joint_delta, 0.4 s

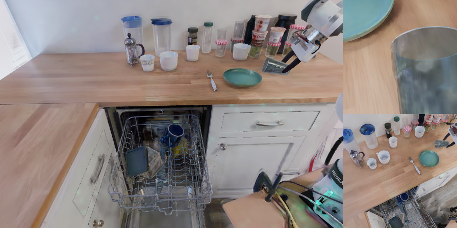R joints -43 24 8 -105 34 125 -66, 575 -293 38, 28 41 -87, 83 -56 1, 82. Camera -136 579 470, 76 -26 -60, -34 -94 -2

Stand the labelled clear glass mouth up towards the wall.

R685487409509151535823501
